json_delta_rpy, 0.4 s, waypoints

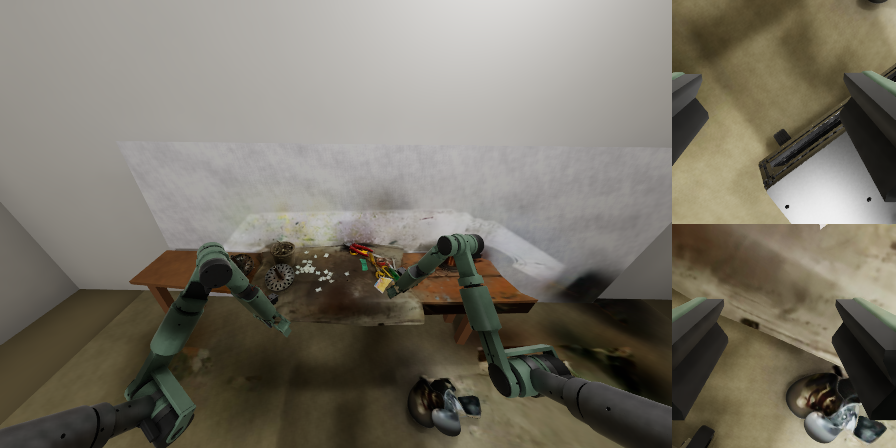R 656 -239 151, 33 17 -93, 46 -89 0, 50. L 493 173 177, 7 -32 -95, -53 -82 24, 61. Base. Camera 98 0 805, 85 0 -53, 0 -100 1

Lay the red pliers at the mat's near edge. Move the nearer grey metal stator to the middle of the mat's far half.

{"right": {"position": {"x": 0.1, "y": -0.2, "z": -0.1}, "rotation": {"roll": 0.0, "pitch": 0.1, "yaw": 0.1}, "grip": 0.70}, "left": {"position": {"x": 0.1, "y": 0.0, "z": 0.0}, "grip": 0.85}, "base": {"forward": 19.2, "left": 4.9, "turn_left": 0.1}}
